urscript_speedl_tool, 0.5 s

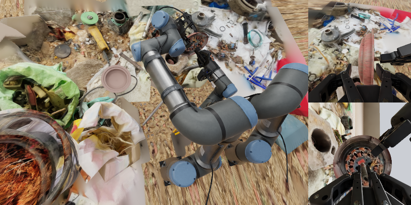R 356 846 581, -49 11 86, -4 -99 11, 15. L 291 817 628, 64 72 27, 43 -5 -90, 63. Camera 1051, 12 95 29, 99 -12 0

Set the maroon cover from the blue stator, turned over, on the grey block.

speedl(in_tool([0.001, -0.001, 0.000, 0.00, 0.00, 0.00]), a=5) # right
rq_move(255) # right
speedl(in_tool([0.000, 0.001, 0.004, -0.01, 0.01, -0.01]), a=5) # left
rq_move(254) # left
